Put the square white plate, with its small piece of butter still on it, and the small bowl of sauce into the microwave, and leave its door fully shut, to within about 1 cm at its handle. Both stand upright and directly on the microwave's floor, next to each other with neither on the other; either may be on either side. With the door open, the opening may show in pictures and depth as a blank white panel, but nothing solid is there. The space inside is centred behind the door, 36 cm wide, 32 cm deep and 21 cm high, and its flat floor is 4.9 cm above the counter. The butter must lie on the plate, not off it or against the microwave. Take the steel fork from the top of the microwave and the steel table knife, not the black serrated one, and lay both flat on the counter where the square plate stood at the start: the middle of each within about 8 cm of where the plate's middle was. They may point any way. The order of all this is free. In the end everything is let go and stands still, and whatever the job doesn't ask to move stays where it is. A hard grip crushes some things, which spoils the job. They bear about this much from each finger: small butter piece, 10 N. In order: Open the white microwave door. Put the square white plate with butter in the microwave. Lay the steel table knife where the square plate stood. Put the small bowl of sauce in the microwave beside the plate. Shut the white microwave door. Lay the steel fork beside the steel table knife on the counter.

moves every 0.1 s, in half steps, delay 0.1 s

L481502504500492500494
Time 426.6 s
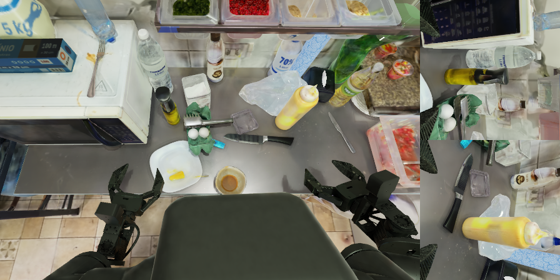C572 R580659286475558578596503529095e577617155 L442661287512527595599502486095e433607147

L461502510500484500494
L426504519500470498481e481516510
L401504524502460498484e476526515
L396506527502460500473
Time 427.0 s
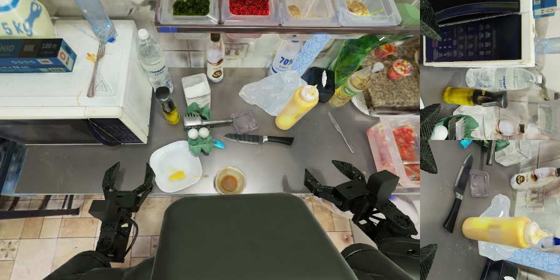C572 R580659286475558578596503529095e577617155 L431661289496527596600501504084e432609148

L385506530502456498480
L395504539502460498479e486564538
L410504546502468498487e459564546
L445506554504486501491
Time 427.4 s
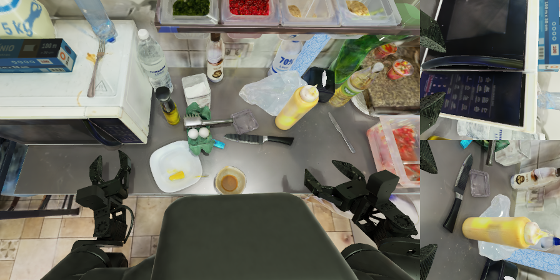C572 R580659286475558578596503529095e577617155 L409663295468527591594500533058e432620153

L462508555503494503495
L473510551e442536549
L477506548e431524546
L493504531500502500460
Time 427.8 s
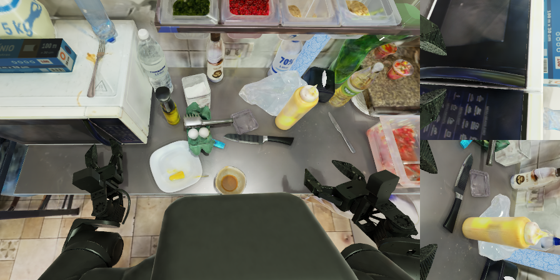C572 R580659286475558578596503529095e577617155 L401666305463526589592500539051e424629162

L500502510500500500460
L500500502500500500460
L500500500500500500477
L502500502500502500482
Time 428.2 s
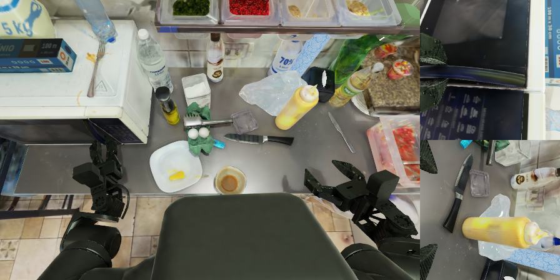C572 R580659286475558578596503529095e577617155 L400666308463526589592500539019e420630165

L502500502500502500482
L502500502500502500482
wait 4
L500500480
L497500456
L488500422
L482500402e486404440
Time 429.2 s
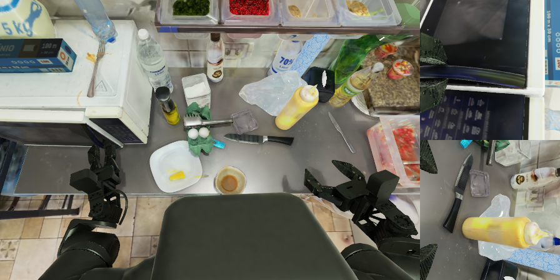C572 R580659286475558578596503529095e577617155 L399666302463525590593500538019e420625161

L474502394e479392444
L471504396
L465504396
L459506397e491412474
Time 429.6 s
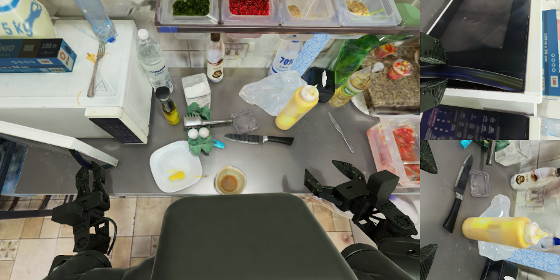C572 R580659286475558578596503529095e577617155 L393665282464525590593500538019e419606150

L452506400e477418485
L449508403
L443508406
L436508408
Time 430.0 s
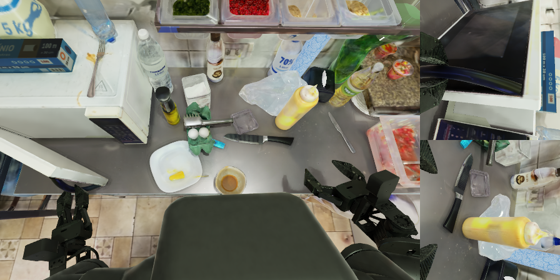C572 R580659286475558578596503529095e577617155 L383665263464524590593499537020e418592147

L429508411e474458507
L423508412e467464511
L421510420
L416508423496502501490
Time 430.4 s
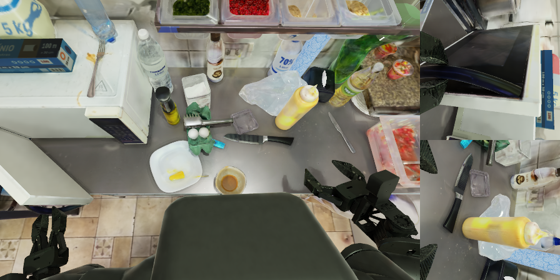C572 R580659286475558578596503529095e577617155 L369665247464524590593499537021e414585147

L411508430496504501490
L408508433496504501490
L405506439498504502490
L404506444498504502490
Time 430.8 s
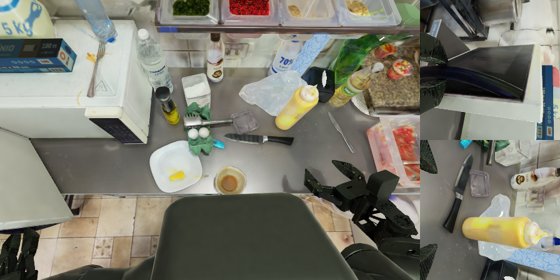C572 R580659286475558578596503529095e577617155 L351665233468525591594499533021e409584150

L400506452498510502490
L397504455498516502490
L411504467498512502514
L428504474498508502512
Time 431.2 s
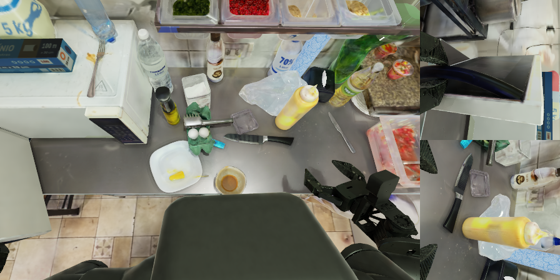C572 R580659286475558578596503529095e577617155 L335665226477525594597499524021e403590154

L464504488500504502510
L483498502
L498500502
hold
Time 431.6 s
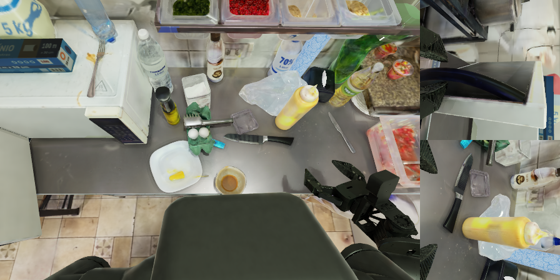C572 R580659286475558578596503529095e578617155 L326666222480526595598500521031e400596157

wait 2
R521510507496500499495 L505494478
R543520511495500497495 L509488457
R576528529497502495482e569502531 L541486441497500505500
R598538540497504497485e579504542 L574486440494502511500
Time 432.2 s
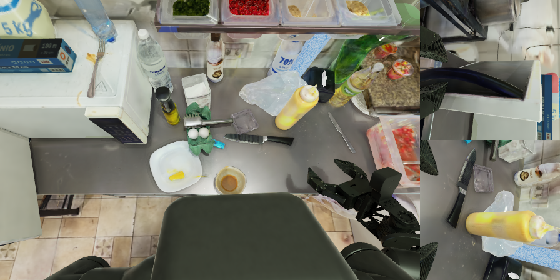C572 R586662288476560576596503528090e582619158 L329664218481525595598501520031e402595155

R612542549502508498472 L606496465493502515500
R610536559512510501479 L620504493490504518500
R608542558512510501472 L628508511492510519500
R608542558510508500481 L626510513493512523500
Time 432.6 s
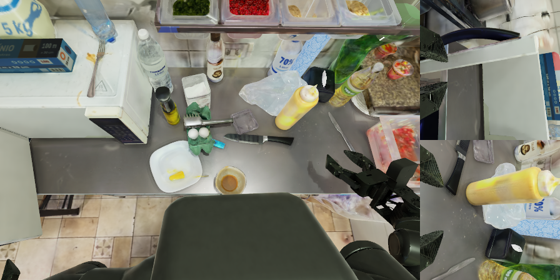C572 R608670298481557580597501523061e593622167 L350664214480529594598515516031e412589148

R609544554504504501486 L620516524496518530500
R610546550496500499494 L612516530497524532500
R611546546491496496500 L597516541498526536500
R610546542487494493500 L590516546500528539500e551532493
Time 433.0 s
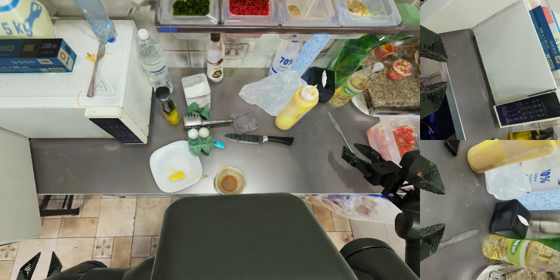C572 R630681307482557580598502521045e602626181 L377669219490531595593537498031e424590145

R585534533487496493500 L580516548500528539500e537530498
R562522526489496496500 L577516549500530537500
R530510515494498499500 L571518548500530537500
R513500507 L569518552502530539500
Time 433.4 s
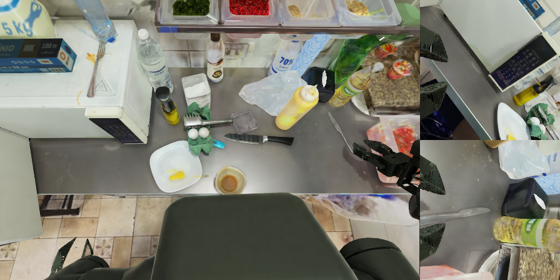C572 R646688312482564575597500524044e612624193 L397675227505532595576560476031e433597144

L566516553502530539500e500498500
L573516551498532536500e493486496
L580520548497534534500
L582520548499534535500
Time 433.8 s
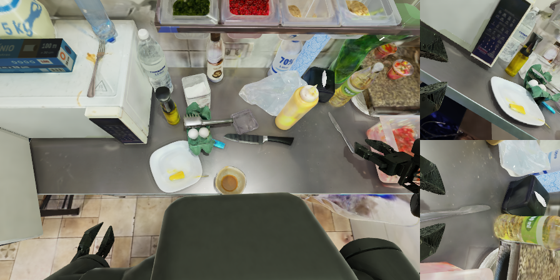C572 R647688313482564574597500524044e613624195 L412680237517537591548578459031e436598144

L579518552501534535500e496494499
L583516553501534535500e494494499
L586520549498534536496
L586518549499534535500
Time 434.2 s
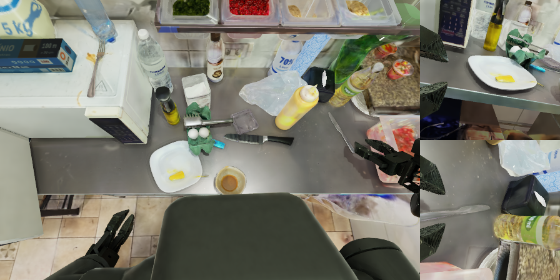C572 R647688313482564574597500523044e613624195 L428687246529546584514585449031e436598144

L575514551501530531500e483508504
L571514548502528529500e466506505
L563510530500524520500
L544504524499516514500
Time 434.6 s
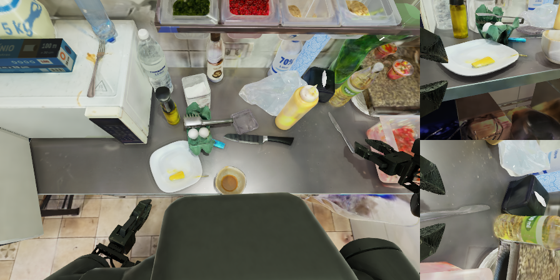C572 R647688313482564574597500523044e613624195 L443691255535554577482584448028e433600144

L519500516500508508500e474500505
L508494510e475494503
L505498497
hold
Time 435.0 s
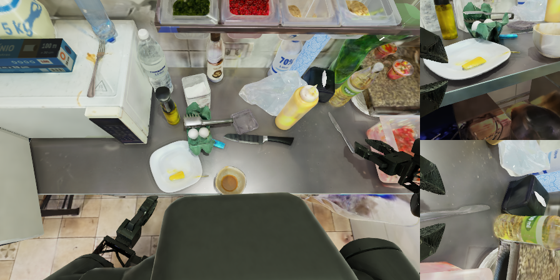C572 R647688313482564574597500523044e613624195 L446692257536556575475583450028e430601145

hold
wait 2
R497512512 L506518511500500500495
R497522524498502500500 L512534521500500500495
R493534541494502499489 L513540525500500498494e463534521
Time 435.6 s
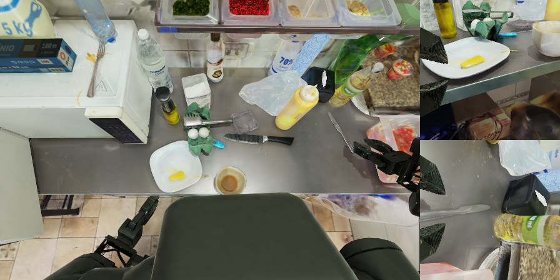C572 R646689314482565574597501523044e613625197 L447694258536556574475583449026e430603146

R493542554495504497489 L511538525e450528522
R493528543497502497492 L514528513
R491530543496502499491 L510512512
R495538550494504499493 L505504513e467500511
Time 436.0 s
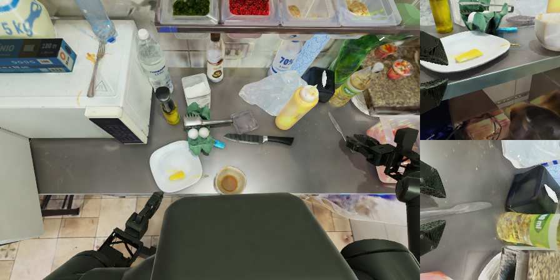C572 R645697322485568572598500521034e614627205 L450700262536556575476583450022e424608149

R492524535498502500495 L502502509e459494512
R498512520 L511504506
R501522506 L511504515
R498524502 L509502523
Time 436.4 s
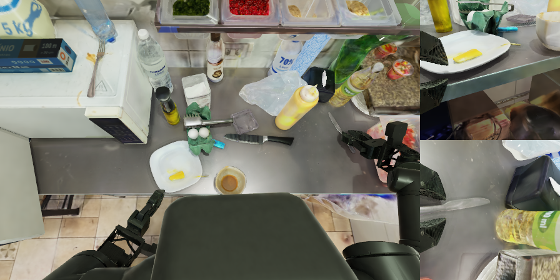C572 R645702328486569571598499519028e613629211 L450701264536556574476583449021e419609151

R496516501 L509502524e478514516
R498508502498500502472 L505502515500498500479e479506512
R496506499498500502472 L505502503500500500479
R498502498500500500481 L504500501500500500487
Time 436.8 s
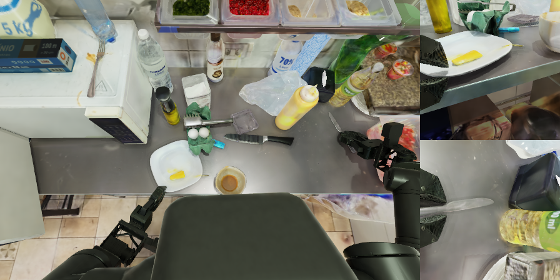C572 R644705328486569571598500519018e613629213 L452701268536556575476583449011e417611153

R498504498500500500484 L502500500500500500492
R498504498500500500484 L500500500500500500492
R498504498500500500484 L500502500500500500492
R498486498 L497500495509500498492
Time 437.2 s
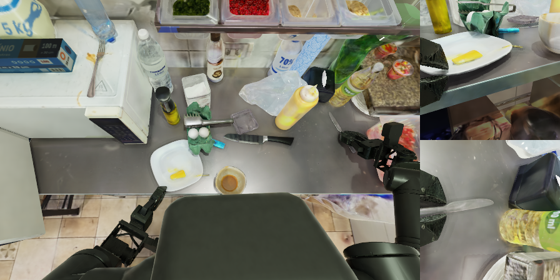C572 R644704328486569571598500519016e613629213 L452701268536556575476583449009e417611153

R498468498 L494500490516500493492
R500446502 L488504479519500490493
R503440503 L487504475519500490494e487498505
R503446503 L487508477516500491495e484500507
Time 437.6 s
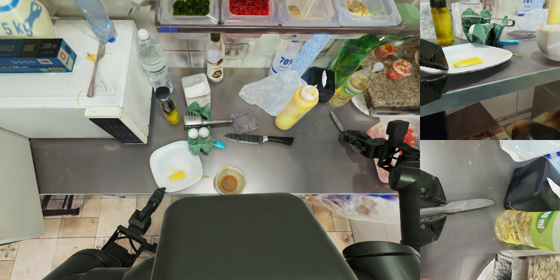C572 R644698328486570570598501519016e614628211 L451699266539543582481590461006e417611153

R502466502 L493506484509500496495
R502466502 L490494481516500493500
R502460502 L483476474530500486496
R501468504 L484488478519500490500
